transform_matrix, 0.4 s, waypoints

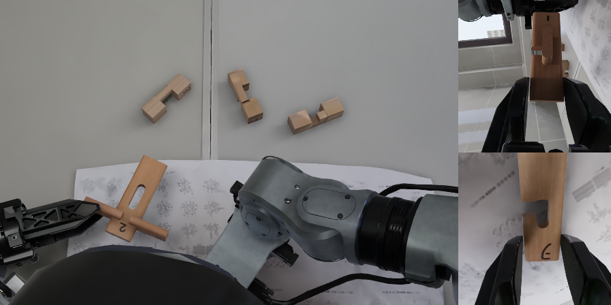R 235 -28 26, -2 6 -100, 47 88 5, 28. L 220 144 92, 46 -88 -11, 2 14 -99, 28. Camera 72 -23 737, 34 5 -94, 16 -99 0
right matrix: -0.882 0.471 -0.024 0.235 0.469 0.881 0.064 -0.028 0.051 0.045 -0.998 0.026; gripper: 0.028
left matrix: -0.888 0.023 0.459 0.220 -0.452 0.138 -0.881 0.144 -0.083 -0.990 -0.112 0.092; gripper: 0.028

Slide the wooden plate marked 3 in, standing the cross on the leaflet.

right matrix: -0.705 0.707 -0.047 0.247 0.616 0.644 0.454 -0.028 0.351 0.292 -0.890 0.049; gripper: 0.000
left matrix: -0.902 0.008 0.432 0.229 -0.432 -0.057 -0.900 0.133 0.017 -0.998 0.055 0.114; gripper: 0.000
